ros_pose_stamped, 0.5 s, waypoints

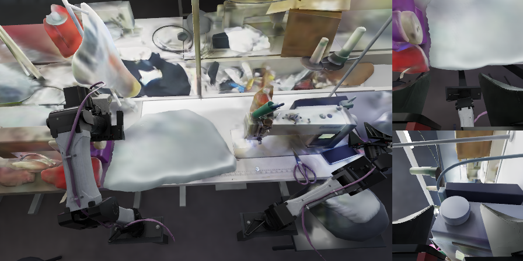R 355 -746 149, 97 -13 18, 19 6 -98, 86. L 275 325 313, 49 -1 -87, -1 -100 1, 87. Camera -108 10 932, 54 0 -84, -4 -100 -3
right_pose: {position: {x: 0.3547, y: -0.7456, z: 0.1486}, orientation: {x: -0.400, y: 0.498, z: -0.558, w: 0.530}}
right_gripper: {position: 0.0865}
left_pose: {position: {x: 0.2748, y: 0.3248, z: 0.3129}, orientation: {x: 0.968, y: -0.002, z: 0.251, w: 0.006}}
left_gripper: {position: 0.0870}

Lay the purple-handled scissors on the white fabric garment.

right_pose: {position: {x: 0.3061, y: -0.7221, z: 0.1665}, orientation: {x: -0.495, y: 0.551, z: -0.528, w: 0.415}}
right_gripper: {position: 0.0731}
left_pose: {position: {x: 0.2749, y: 0.3247, z: 0.3131}, orientation: {x: 0.968, y: -0.002, z: 0.251, w: 0.006}}
